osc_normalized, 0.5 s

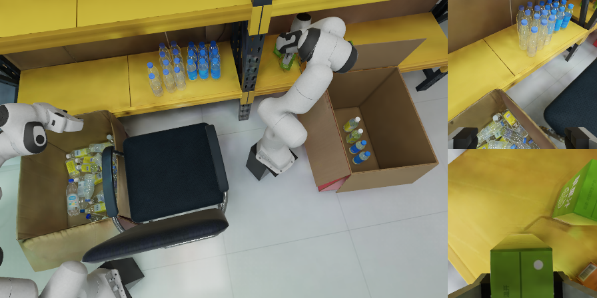R 329 -979 499, 0 0 -100, 40 -92 0, 39. L 574 152 755, 19 -46 -86, -92 -39 1, 73. Camera -223 -28 1734, 26 -22 -94, -63 -77 0

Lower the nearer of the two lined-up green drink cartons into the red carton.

[-0.018, 0.004, 0.009, -0.002, 0.001, -0.006, 1.00, 0.000, 0.000, 0.000, 0.000, 0.000, 0.000, -0.89]
